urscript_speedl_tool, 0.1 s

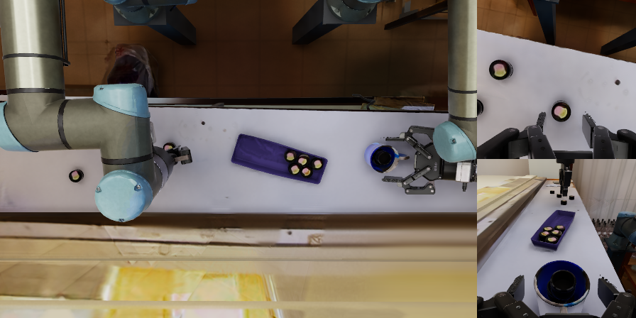R 322 801 -170, -88 47 -4, -4 0 100, 87. L -174 795 -158, 1 100 0, 98 -1 18, 48. Camera 848, -1 98 -21, 100 1 0

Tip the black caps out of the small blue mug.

speedl(in_tool([-0.014, 0.003, 0.014, 0.00, 0.00, 0.00]), a=5) # right
rq_move(118) # right
speedl(in_tool([0.000, 0.000, 0.000, 0.00, 0.00, 0.00]), a=5) # left
rq_move(115) # left
